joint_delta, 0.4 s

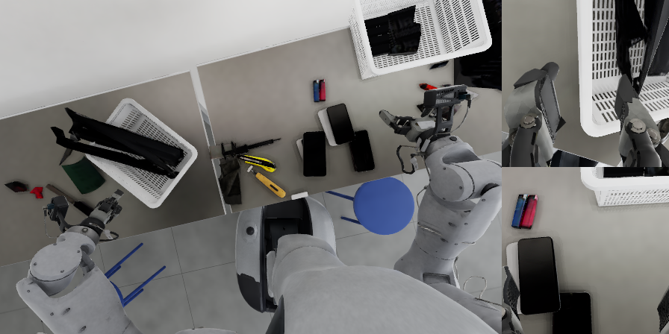R joints -88 -79 93 -126 -77 -4 63, 463 -244 203, 81 12 -57, 15 -99 1, 121. L joints 127 -59 -149 -103 15 15 -67, 201 627 149, 49 9 -87, 73 -58 36, 44. Camera 295 163 768, 1 4 -100, -1 -100 -4

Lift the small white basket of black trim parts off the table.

L426531601597523479565499
